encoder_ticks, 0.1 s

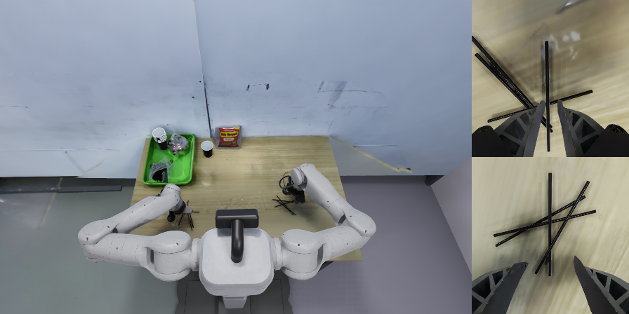R joints -45 -26 29 -96 -19 9 79, 382 -310 56, 0 0 -100, 94 33 0, 56. L joints 50 -15 -17 -117 72 -50 -40, 315 271 37, 14 -4 -99, 31 95 1, 19. Camera -195 12 1309, 56 -2 -83, -1 -100 1
1533,1747,2376,957,1831,2147,2949,56,2613,1878,1850,722,2868,1476,1590,19

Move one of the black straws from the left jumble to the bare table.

1533,1747,2376,957,1831,2147,2949,56,2626,1858,1861,748,2895,1486,1607,14
